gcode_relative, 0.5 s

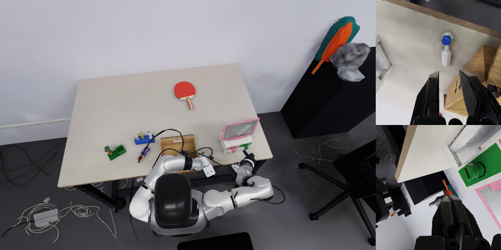R 275 -389 87, 71 -50 -49, 70 57 44, 0. L 282 -137 55, 44 -10 -89, -30 92 -25, 23. Camera -134 -40 1051, 54 -2 -84, -5 -100 -1

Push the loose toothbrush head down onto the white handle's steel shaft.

T2 G91 G1 X9.8 Y-2.8 Z-19.5 A-0.3 B0.4 C0.0 S24.2
